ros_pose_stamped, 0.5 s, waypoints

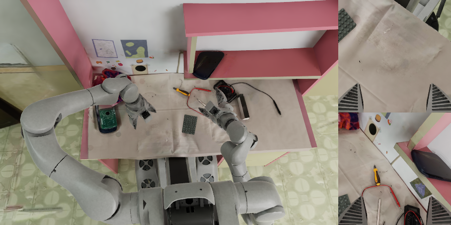R 472 -175 198, 79 17 -59, 54 -66 52, 114. L 437 146 110, 0 -10 -99, -57 82 -9, 119. Camera -42 41 1258, 40 -2 -92, -9 -100 -2
right_pose: {position: {x: 0.4725, y: -0.1746, z: 0.1981}, orientation: {x: 0.800, y: 0.396, z: 0.438, w: 0.108}}
right_gripper: {position: 0.1141}
left_pose: {position: {x: 0.4369, y: 0.1458, z: 0.1096}, orientation: {x: 0.299, y: -0.953, z: 0.050, w: 0.015}}
left_gripper: {position: 0.1192}

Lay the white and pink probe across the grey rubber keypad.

right_pose: {position: {x: 0.4704, y: -0.1608, z: 0.1725}, orientation: {x: 0.774, y: 0.471, z: 0.401, w: 0.133}}
right_gripper: {position: 0.1143}
left_pose: {position: {x: 0.4378, y: 0.1528, z: 0.1096}, orientation: {x: 0.298, y: -0.953, z: 0.049, w: 0.015}}
